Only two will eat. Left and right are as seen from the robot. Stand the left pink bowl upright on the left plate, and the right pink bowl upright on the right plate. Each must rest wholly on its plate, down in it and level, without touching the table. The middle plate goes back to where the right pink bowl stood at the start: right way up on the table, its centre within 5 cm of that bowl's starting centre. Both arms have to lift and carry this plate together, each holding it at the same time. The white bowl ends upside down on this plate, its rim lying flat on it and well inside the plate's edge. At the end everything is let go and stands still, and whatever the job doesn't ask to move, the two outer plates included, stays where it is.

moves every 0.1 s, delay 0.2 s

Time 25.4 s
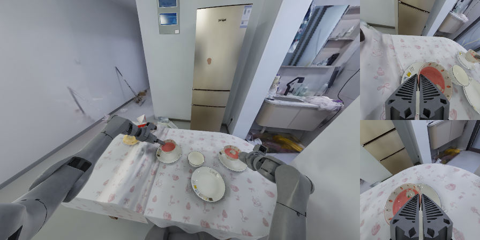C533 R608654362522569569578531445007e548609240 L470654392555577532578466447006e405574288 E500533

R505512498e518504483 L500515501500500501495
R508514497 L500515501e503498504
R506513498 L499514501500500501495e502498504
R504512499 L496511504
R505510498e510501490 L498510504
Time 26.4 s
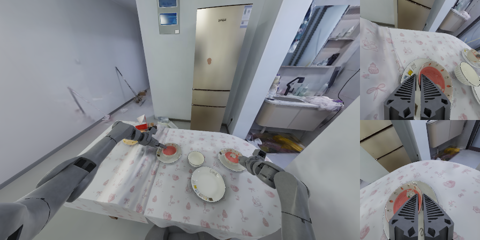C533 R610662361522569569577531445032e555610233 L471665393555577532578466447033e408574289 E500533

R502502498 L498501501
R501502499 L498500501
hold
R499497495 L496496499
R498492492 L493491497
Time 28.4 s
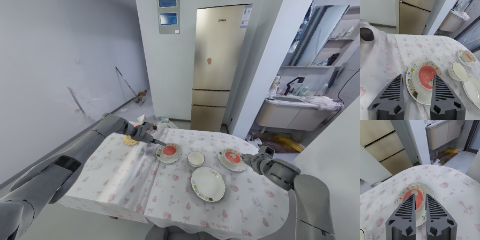C533 R608647353522569569577531444035e557610230 L463651390554578532579468447107e400569286 E500533

hold
hold
hold
hold
R482498511501493499500e506500499
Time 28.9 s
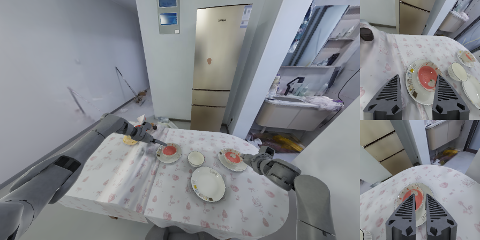C533 R608647353523569569577530444035e558610229 L464651390554578532578467447119e400569286 E500533

R436494530503477498500e519501500
R388499533502462497500e533500501
R366513512498454496500e542499503
R384524486495457496500e541497504
R431522477495472496500e529497503
R478511488498489497500e513498501
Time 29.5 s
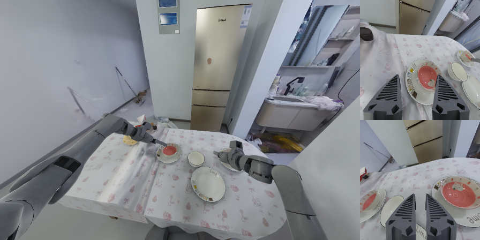C533 R559649362483568571595530494035e569610229 L464651390554578532578467447119e400569285 E500533

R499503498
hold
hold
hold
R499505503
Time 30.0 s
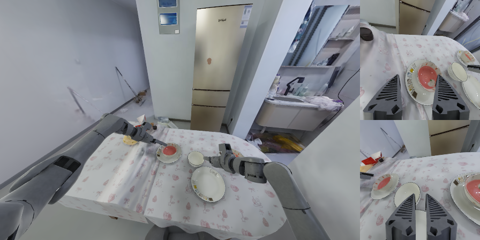C533 R547653358473570566596528510035e575609229 L464651390554578532578467447119e400569285 E500533

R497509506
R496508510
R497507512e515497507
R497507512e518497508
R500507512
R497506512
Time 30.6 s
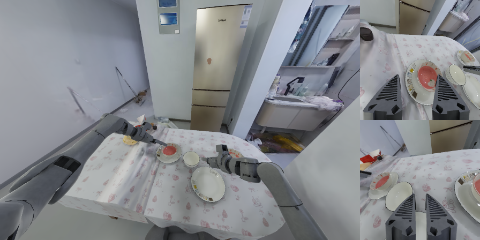C533 R545658360472571565596528510035e577609230 L464651390554578532578467447119e400569285 E500533

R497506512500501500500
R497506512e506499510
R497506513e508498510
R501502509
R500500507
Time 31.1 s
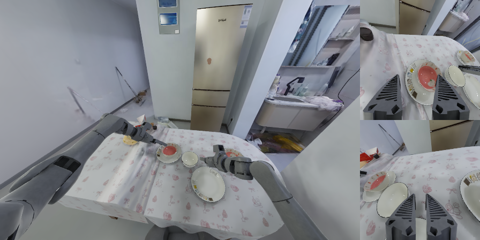C533 R543663364473572564596527510035e580609233 L464651390554578532578467447119e400569285 E500533

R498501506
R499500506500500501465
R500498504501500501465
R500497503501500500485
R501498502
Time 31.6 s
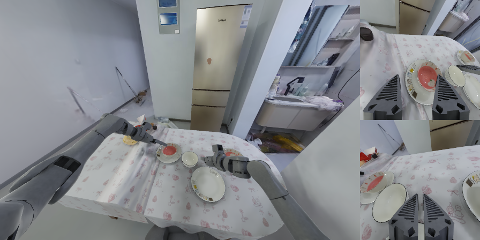C533 R542665367473571564596528510000e581608235 L464651390554578532578467447119e400569285 E500533

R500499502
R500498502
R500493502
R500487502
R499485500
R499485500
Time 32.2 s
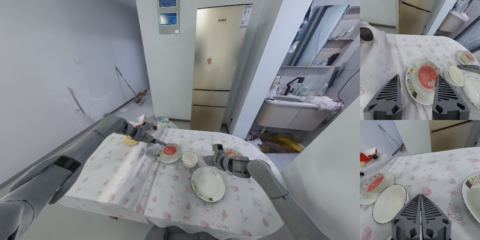C533 R543663367474571565596527509000e581608236 L464651390554578532578467447119e400569285 E500533

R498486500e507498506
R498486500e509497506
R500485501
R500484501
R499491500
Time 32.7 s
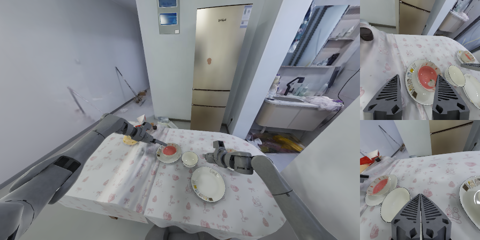C533 R543657367473571565596527509000e582608238 L464651390554578532578467447119e400569285 E500533

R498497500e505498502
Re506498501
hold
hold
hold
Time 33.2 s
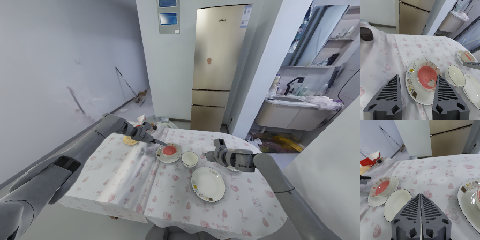C533 R543654367473571565596527510000e583608239 L464651390554578532578467447119e400569285 E500533

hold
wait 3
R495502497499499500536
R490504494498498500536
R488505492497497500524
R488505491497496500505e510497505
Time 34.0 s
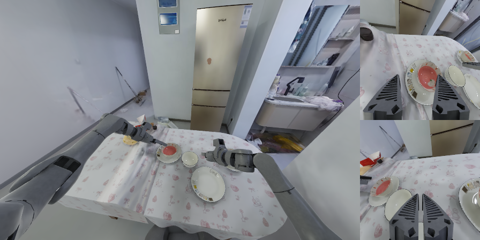C533 R541654366472572564596528510031e584608239 L464651390554578532578467447119e400569285 E500533

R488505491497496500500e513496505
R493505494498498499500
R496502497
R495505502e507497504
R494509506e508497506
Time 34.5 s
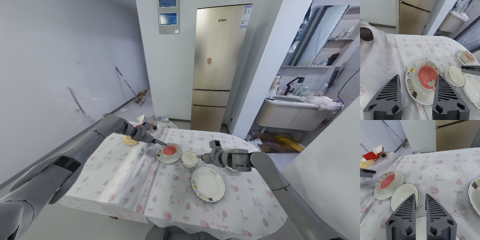C533 R536656363469574560595528514034e586607241 L464651390554578532578467447119e400569285 E500533

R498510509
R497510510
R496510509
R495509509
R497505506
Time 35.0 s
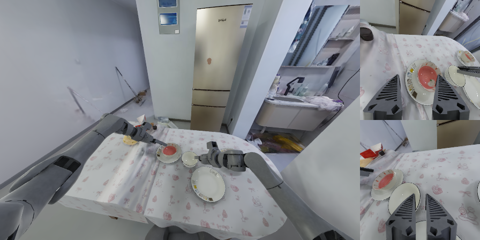C533 R533661365469575559595528514034e587606243 L464651390554578532578467447119e400569285 E500533

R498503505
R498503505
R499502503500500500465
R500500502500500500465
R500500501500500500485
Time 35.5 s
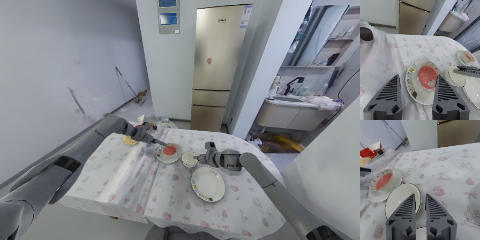C533 R531664367469575559595529514025e586607245 L464651390554578532578467447119e400569285 E500533

R501500500500499500494
R501500500500499500494
R501500500500500500494
R501494500
R501489500
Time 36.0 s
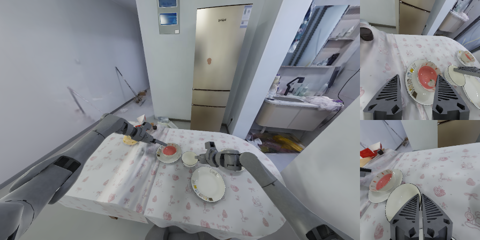C533 R531664368469575559595529514007e586607245 L464651390554578532578467447119e400569285 E500533

R497486500
R498485500
R498484500
R498484500
R498484501
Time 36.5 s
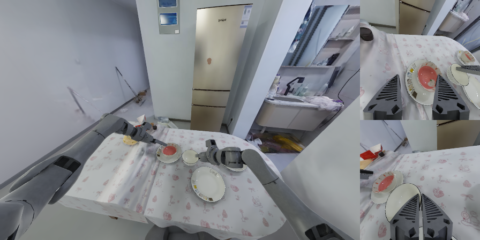C533 R532659368469575559595529513007e585607246 L464651390554578532578467447119e400569285 E500533

R498485501e507496506
R498490500e508497504
R500495502
R499497501
R498498501
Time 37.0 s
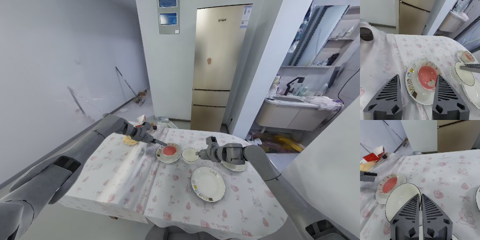C533 R531654367469575559595528514007e586606248 L464651390554578532578467447119e400569285 E500533

R498498501
R498498501
R499498500
hold
hold
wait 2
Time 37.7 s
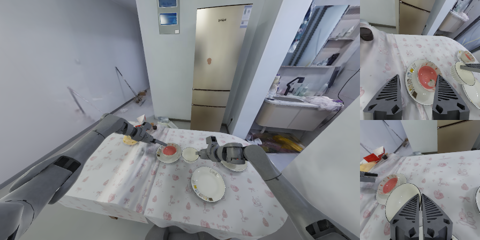C533 R531653368469575559595529514007e586606248 L464651390554578532578467447119e400569285 E500533

R493502496499499503494e498501499
R473507485495499511494e493503495
R450511471489499522494e485506488
R430505460484500533494e477509483
R421491457481502542494e471509477
R421472461480505549494e467509473
R435454474480510553494e464507469
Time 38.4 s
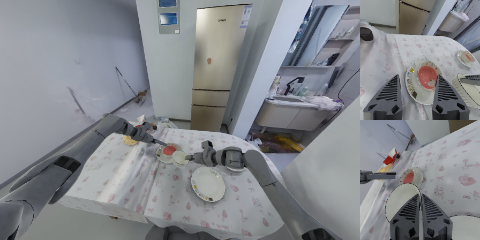C533 R503652354435562545571570505007e578608242 L464651390554578532578467447119e400569285 E500533

R460442490480515556494e462504467
R492440508481520556494e461501467
R524451521482524553494e462497468
R550469526484527547494e464495470
R566489524485527540494e468493473
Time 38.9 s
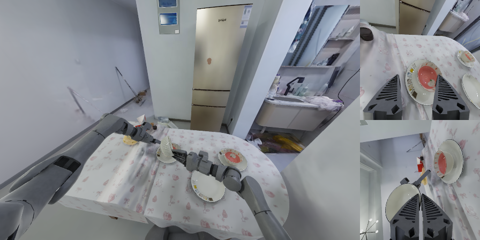C533 R487624352416503555486596474007e562610229 L464651390554578532578467447119e400569285 E500533

R568505517487524533494e474493478
R557515509490520524494e480494484
R536515502493512514494e487495489
R514509499497505505494e494498495
R502503498
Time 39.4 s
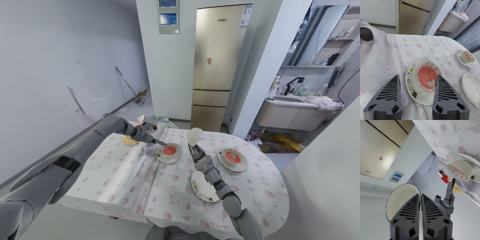C533 R517619362453475585425563477007e549608219 L464651390554578532578467447119e400569285 E500533

R498503498
R498502498
R498502498
R498502498
R498502498
R498501498
hold
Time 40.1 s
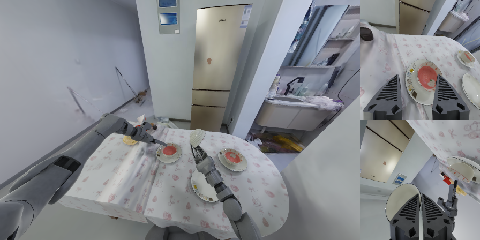C533 R520620362457476587423560479007e548607218 L464651390554578532578467447119e400569285 E500533

hold
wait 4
L516495495500502495500e501503499
L554478480499507482500e502509495
L591452462498513467500e504516491
L600427450499516458500e506521487
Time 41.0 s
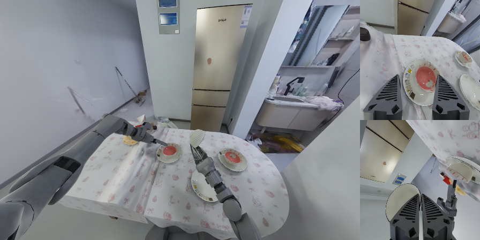C533 R519621361457476587423560479007e548607218 L473647386564571529572458444119e400571284 E500533

L583412447501516456500e505522484
L554417453502513462500e505519485
L526445469502508476500e503513489
L510479487501503490500e502506495
L504495496
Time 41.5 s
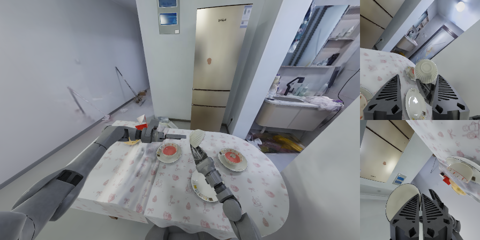C533 R519621361457476587423560478007e548607218 L507611365598518510520428433119e402578279 E500533

L501499499
hold
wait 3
L506500500
L511501501
L514501503
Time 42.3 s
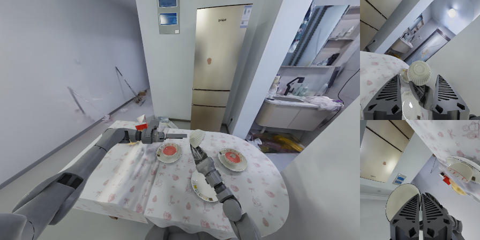C533 R519621361457476587423560478007e548607218 L509607363599512508515428432119e402580278 E500533

L514501503
L508501502
L507502502
L509503503e501497504
L508503502e500497504
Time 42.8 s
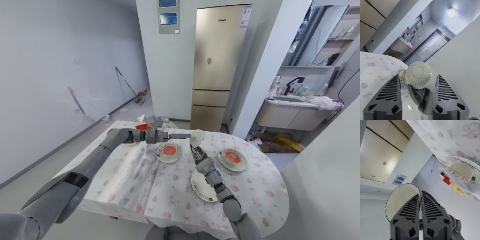C533 R519621361457476587423560478007e548607218 L514608364599512508514428432119e405581279 E500533

L504501505
L506501504
L508501503500499501500
L505501502
L505500500
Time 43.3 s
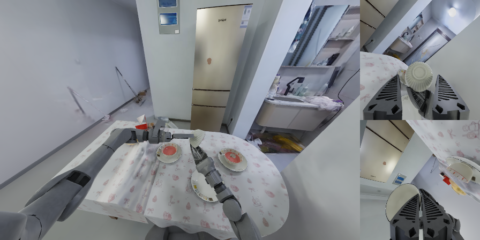C533 R519621361457476587423560478007e548607218 L518609364599512508515428432119e406581281 E500533

L506502501
L506502501
L505502501
L504502502
L504503501
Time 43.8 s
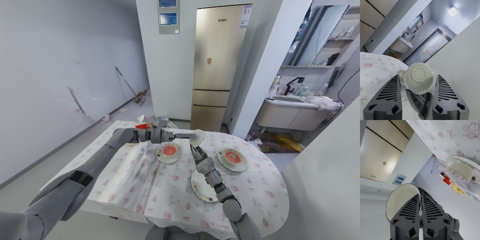C533 R519621361457476587423560478006e548607218 L521608365599512509515428432119e407582281 E500533

L504503502
L503503502
L502503502
L502503502
L502503502
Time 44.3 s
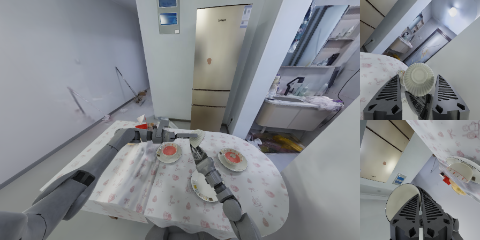C533 R519621361457476587423560478006e548607218 L523608365599512508515428432119e408582282 E500533

L502503502
L502504502
L502504502
L502503502
L502503503
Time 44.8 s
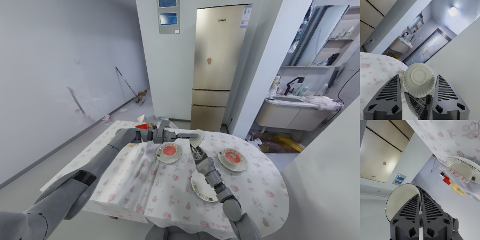C533 R519621361457476587423560478006e548607218 L524609365599512508515428433119e409582282 E500533

L502503502
L502503502
L502503502
L501503502501500502460
L500502502501500502460
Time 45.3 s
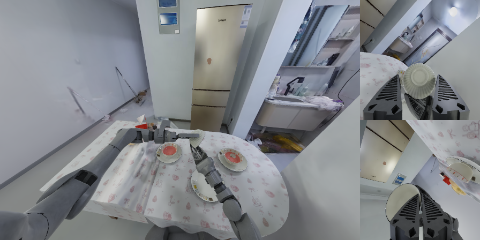C533 R519621361457476587423560478006e548607218 L526609365599512508515428433119e409583282 E500533

L499503503500499501460
L499503503500499501460
L499503503500499501460
L499503503
L499503503
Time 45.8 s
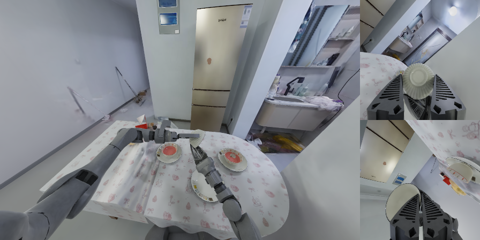C533 R519621361457476587423560479006e548607218 L526609365599512508514428432102e410583283 E500533

L499503503
L499503503
L499503503
L499503503
L499503503
L499503503
L499503503
L499503503
L499503503
L499503503
L499503503
R500500500500499500520 L499503503
R500500500500499500520 L499503503
R500500501500500500516 L499503502
R501501502
R501501502
R501501502
R501501501
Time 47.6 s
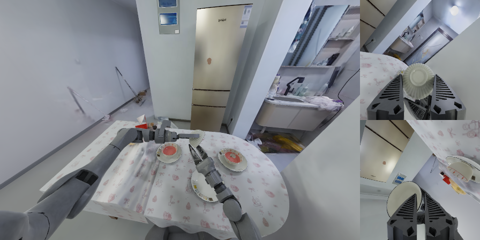C533 R519620361456475586423560478024e548607217 L526610366599513509516428433102e410583283 E500533

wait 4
R508505486e504499491
R521513460e512495475
R524514452e514494470
R512510471e508495481
R504503490
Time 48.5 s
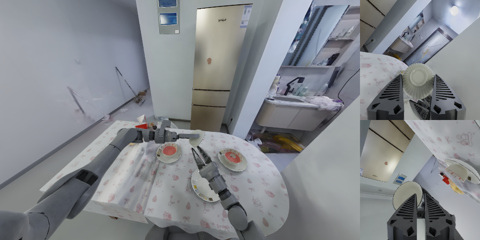C533 R524623353457475587423561479025e550607214 L526610366599513509516428432102e410583283 E500533

R502499497
R502499498
R501499498
hold
hold
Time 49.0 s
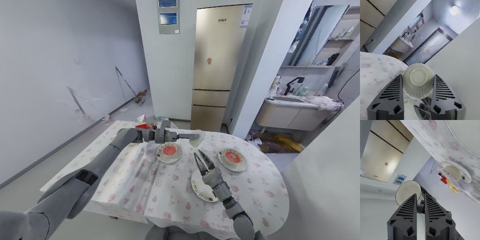C533 R526624348456476587423561478025e552606209 L526610366599513509516428432102e410583283 E500533

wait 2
R500502498500500498500e500499497
R497507491499498492500e503497490
R493516481498496483500e506494482
R494529473496495474500e509490474
R499539466495493468500e512486468
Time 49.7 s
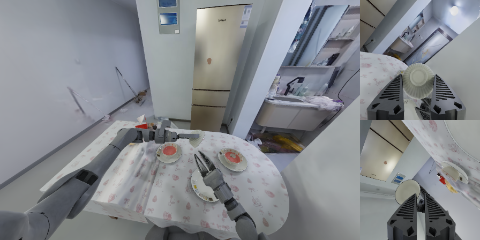C533 R525626345453479586429566477025e553604207 L526610366599513509516428432102e410583283 E500533

R509545460495493463500e515483464
R520549456494493459500e516478461
R533548455494493456500e517474460
R547541456494493455500e517471461
R556529461495494457500e516469464
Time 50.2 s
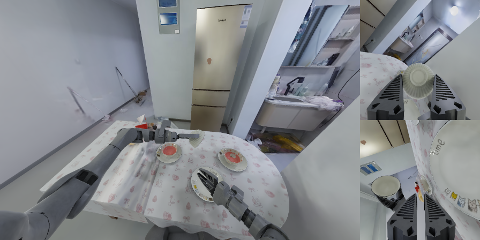C533 R530647327443521579485592464025e559596190 L526610366599513509516428432102e410583283 E500533

R559516467497495459500e515469468
R557504475499495463500e513470472
R550495483500496470500e512474478
R537491489500497477500e509480485
R523492494500498486500e505488491
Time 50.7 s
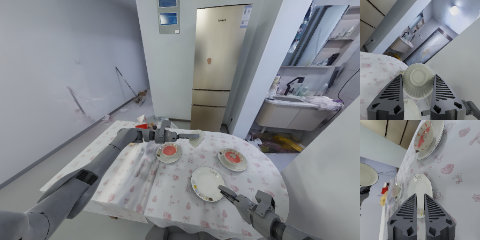C533 R558657310466561572552576461025e567583175 L526610366599513509516428432102e410583283 E500533

R510496499500499494500e502495497
R504499501
R502500501
R502500501
R502500501
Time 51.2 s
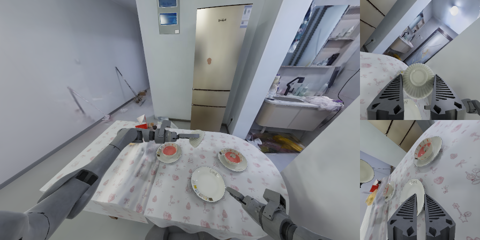C533 R566655308475566571565566462025e569578171 L526610366599513509516428432102e410583283 E500533

R502500501
hold
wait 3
L505505495501502503490e501499502
L518520481503507509490e504498506
L534537462506513517490e508496512
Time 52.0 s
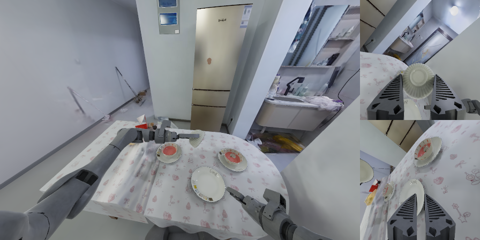C533 R566655307475566571566565462025e569578171 L526611365599515508516428432102e411582284 E500533

L539549449511517524490e511494516
L535557444515520528490e514492519
L525558446519521529490e516491520
L515553456523520528490e516491520
L507543466525519524490e516491518
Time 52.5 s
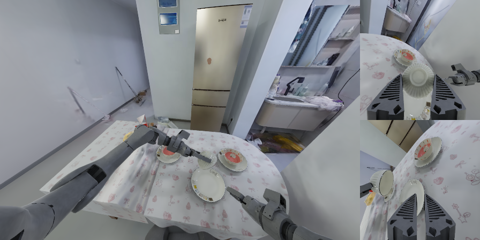C533 R566655308475566571566565462025e569578171 L541637341585551488519449416102e415581290 E500533

L502531477524517520490e514491516
L500520486522514515490e513492514
L501510493518511510490e509493510
L500503498511506506490e506495507
L500499502505502502490e503497503
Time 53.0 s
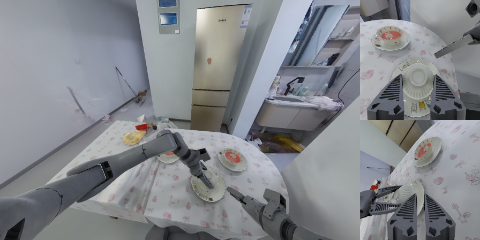C533 R566655308475566571566565462025e569578171 L544657326556582494503491400102e423577297 E500533

L500498503
L500499503
L500499503
L500499502
hold
hold
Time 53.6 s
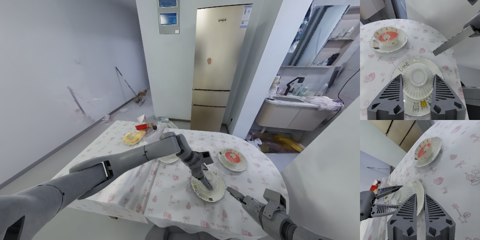C533 R566655308475566571566565462025e569578171 L544658325553584498499498400102e424576298 E500533

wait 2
L500506501
L501512502
L501516502
L502516501
L503515500
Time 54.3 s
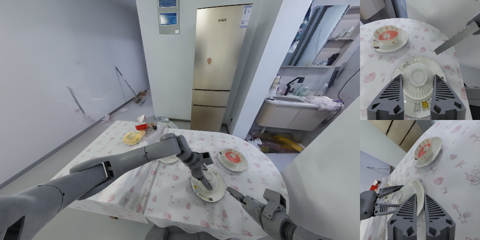C533 R566655308475566571566565462025e569578171 L544660326553585498499499400102e424577298 E500533

L503515500
L502512500500500501490
L501511500e504499502
L498510499499500501519
L500500500500500500519 B500500500
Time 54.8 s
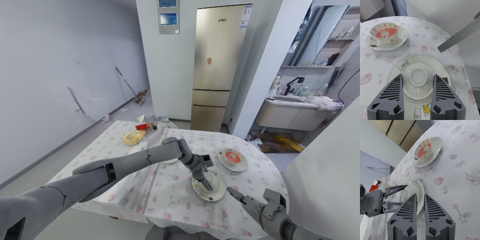C533 R566655308475566571566565462025e569578171 L546665327554584499498500400102e426578298 E500533

L500500500500500500517
hold
L499502501
L499502501
hold
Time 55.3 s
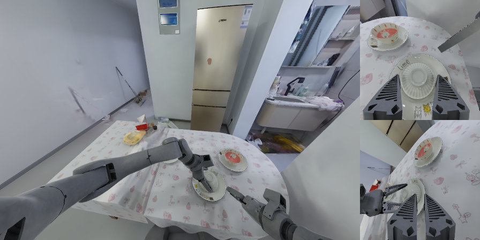C533 R566655308475566571566565462025e569578171 L546665328554584499498501400119e426578298 E500533

hold
hold
L497496499
L494491499
L493488499
L493489498
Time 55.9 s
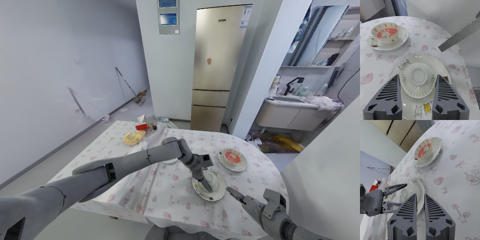C533 R566655308475566571566565462025e569578171 L545664328554584500498501400119e425578298 E500533

L494489498
L495488498
L495487497
L496487497
L497487497499500500460
